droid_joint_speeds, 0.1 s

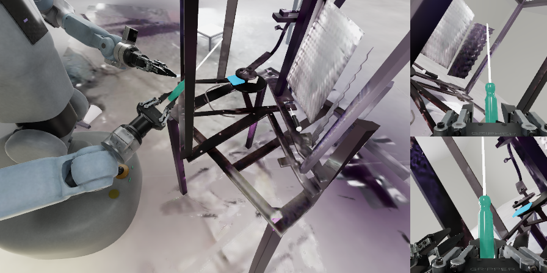R joints -78 68 21 116 48 -18 -32, 402 0 642, 59 81 6, 68 -45 -57, 19. L joints 85 -38 -15 -127 -67 -6 10, 391 66 674, 73 -69 2, -59 -61 53, 39. Camera 461 -521 1026, 5 67 -74, 100 -7 0

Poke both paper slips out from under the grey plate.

[0.00, 0.02, -0.01, 0.00, 0.00, 0.01, 0.00, 1.00, -0.07, -0.06, 0.06, 0.03, 0.02, 0.02, 0.00, 0.63]
